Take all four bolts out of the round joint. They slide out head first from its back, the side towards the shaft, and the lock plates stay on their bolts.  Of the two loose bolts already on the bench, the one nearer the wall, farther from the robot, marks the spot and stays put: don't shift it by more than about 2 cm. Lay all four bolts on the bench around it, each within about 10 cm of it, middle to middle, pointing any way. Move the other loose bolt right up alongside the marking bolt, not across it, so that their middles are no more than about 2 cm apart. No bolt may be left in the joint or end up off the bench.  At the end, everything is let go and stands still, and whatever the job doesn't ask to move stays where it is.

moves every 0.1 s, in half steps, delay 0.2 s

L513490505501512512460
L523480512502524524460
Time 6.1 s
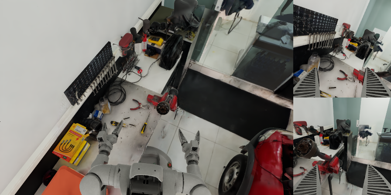C560 R580790358509535593600499491119e544750197 L451789371511534593595470499109e445752207

L532472517503530528460e400526526
L536470519503530528460e395528535
L542470518505532528460
L540470518505530526483
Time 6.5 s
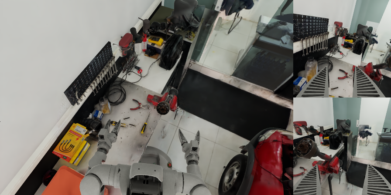C560 R580790358509535593600499491119e544750197 L455786373520537591598487484041e434756211

L540472518505530526500
L540472518507532525500
L540474520507532525500e411516575
L540478520507532525500e410508583
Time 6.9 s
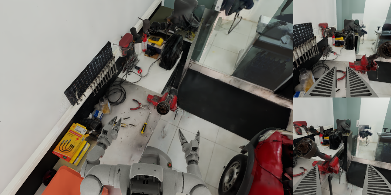C560 R580790358509535593600499491119e544750197 L462781376532539586593506463024e418761223

L540484522507532525500
L540488522507532525500
L539488524509532525500
L539490526508534523500
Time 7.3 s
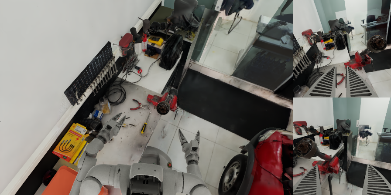C560 R580790358509535593600499491119e544750197 L470778380544542580580523444024e402762239

L537490530510534523500
L537490532512532521500
L541496532512534519500
L544500534512536519500e454448587
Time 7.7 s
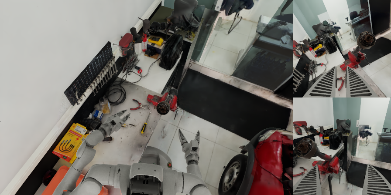C560 R580790358509535593600499491119e544750197 L478777385555545570560537429024e389756256

L544506538512536517500e463448588
L548510535512536515500
L547512544515536513500
L545514548517536510500
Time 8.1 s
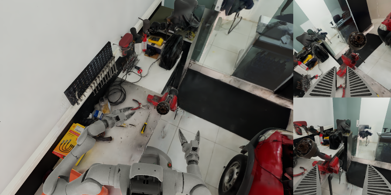C560 R580790358509535593600499491119e544750197 L488780391566548558536547419024e383748273

L543516550517536506500
L542516554516534502500
L523500546514522503500
L523494548514520501500
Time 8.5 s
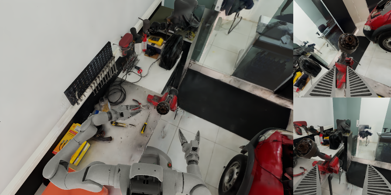C560 R580790358509535593600499491119e544750197 L499788397578546542512554417024e383745290

L540516542514530501500
L529498545514522499500
L531490549514520499500
L543516544512528499500
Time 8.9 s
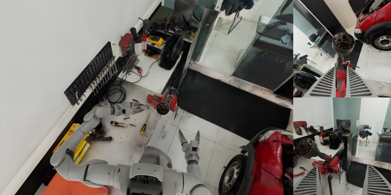C560 R580790358509535593600499491119e544750197 L504791404584544532498561420024e388748305

L534500541512522497500
L536492539512518497500
L539510528510520499500
L539506528508518499500
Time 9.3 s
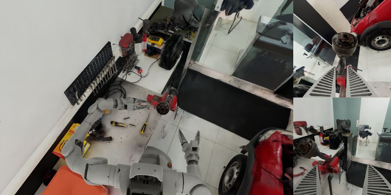C560 R580790358509535593600499491119e544750197 L512797410588543518484565426024e399753320

L531498525508514499500
L528498515506508499500
L525500508
L522502502
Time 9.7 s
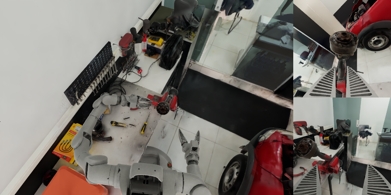C560 R580790358509535593600499491119e544750197 L518798414590542513478568430024e406754328

L516504502500502500500e508492515
L513504505e508488515
L509496509
L511496505502502498500
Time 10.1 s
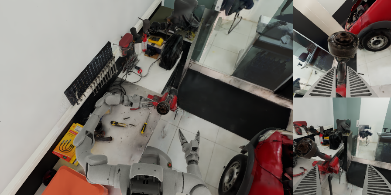C560 R580790358509535593600499491119e544750197 L521800414590542512477567430024e408754330

L512500501
L510500501
L506500501
hold
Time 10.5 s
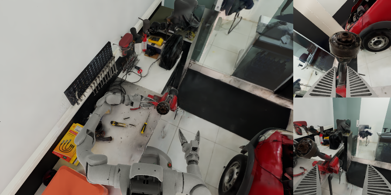C560 R580790358509535593600499491119e544750197 L523800414590541511477568430024e409754331

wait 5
L512504501
L522508500
L524506500
L518502500
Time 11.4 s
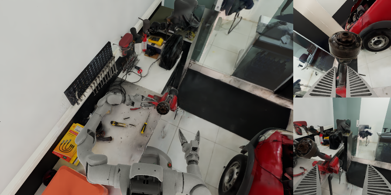C560 R580790358509535593600499491119e544750197 L526800414590541511477569431024e410754332

L516500498
L514498497
L514500495
L512502495
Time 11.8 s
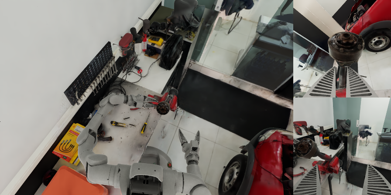C560 R580790358509535593600499491119e544750197 L529800414590541511477569431024e411755333

L511502493
L510502495
L506502495
L504502498
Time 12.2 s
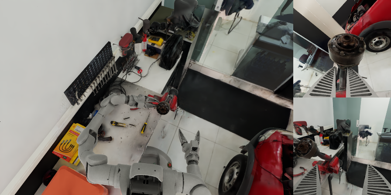C560 R580790358509535593600499491119e544750197 L531800414590541511477569431024e412755332

hold
hold
L500502498500500500481
L500504496500500500481
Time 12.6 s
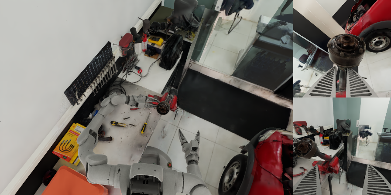C560 R580790358509535593600499491119e544750197 L531800413590541511477569431024e412755332

L500502498500500500495
hold
hold
hold
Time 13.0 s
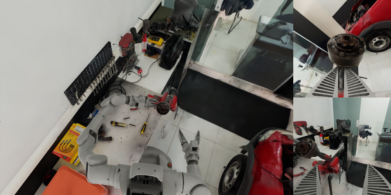C560 R580790358509535593600499491119e544750197 L531801413590541511477569431011e412756333

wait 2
L503508506
L505516512
L510526519
L511528525
L513528525
L513528525
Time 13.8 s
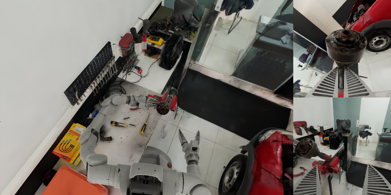C560 R580790358509535593600499491119e544750197 L533806417590541511478568431011e417755336

L513526525
L511524525
L495522531505502508490
L480514538509504513490
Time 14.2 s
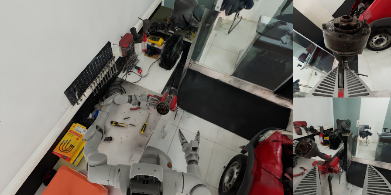C560 R580790358509535593600499491119e544750197 L534813422590543511476568431011e424752342

L457510536514506521490
L441512532517508526490
L454508523512506519490
L459520514512504519490
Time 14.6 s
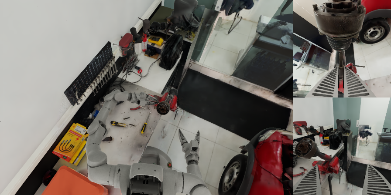C560 R580790358509535593600499491119e544750197 L526817427583555511462569438011e426747346

L454544507515506527490
L464534506512504519490
L464536506512504519490
L454550507515506527490
